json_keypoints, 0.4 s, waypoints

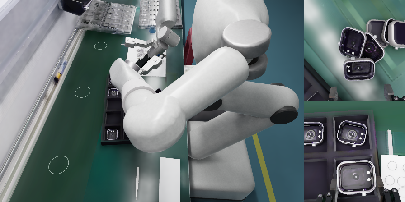R 349 -117 66, 63 10 -77, 15 -99 0, 52. L 262 44 67, -26 -37 -89, -85 52 3, 66. Camera 199 689 818, 5 -64 -77, -100 -8 0
{"right": {"points": [272.8, -128.0, 158.0, 343.4, -80.9, 65.8, 354.3, -152.2, 66.0]}, "left": {"points": [292.8, 88.6, 173.8, 224.9, 66.5, 68.1, 298.2, 21.4, 65.6]}}

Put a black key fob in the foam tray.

{"right": {"points": [274.5, -125.8, 145.9, 346.4, -85.6, 53.9, 355.0, -143.2, 53.9]}, "left": {"points": [293.1, 89.0, 147.1, 220.3, 55.9, 47.8, 294.4, 11.4, 45.9]}}
